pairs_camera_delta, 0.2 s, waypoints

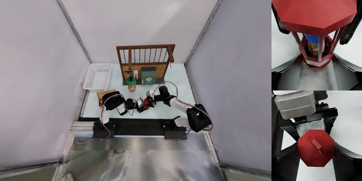R 95 105 924, -92 19 35, 0 -87 49, 57. L 90 150 992, 96 -8 28, 22 84 -50, 63. Camera 961, -2 -50 -86

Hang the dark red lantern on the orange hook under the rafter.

R: position x=-3 y=-11 z=+1 rotation rx=-0.4 ry=+6.7 rz=+14.9 grip=-40 | L: position x=-2 y=-6 z=+3 rotation rx=+0.0 ry=-1.3 rz=-1.5 grip=-40
